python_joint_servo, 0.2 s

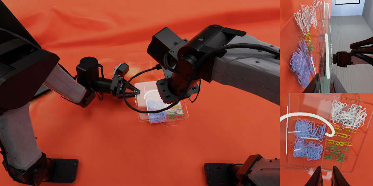R joints 44 96 76 -66 2 24, 230 -94 126, 8 3 -100, 34 -94 0, 14. L joints -23 125 39 65 76 -69, 267 21 65, -16 -98 -9, -3 -9 100, 14. Camera 50 -4 565, 39 2 -92, 3 -100 -1
right.servo_j([0.771, 1.673, 1.323, -1.145, 0.031, 0.419])
right.gripper.move(0.014)
left.servo_j([-0.395, 2.189, 0.688, 1.141, 1.318, -1.207])
left.gripper.move(0.014)

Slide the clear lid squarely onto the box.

right.servo_j([0.794, 1.666, 1.308, -1.119, 0.079, 0.625])
right.gripper.move(0.015)
left.servo_j([-0.401, 2.199, 0.687, 1.112, 1.333, -1.194])
left.gripper.move(0.008)
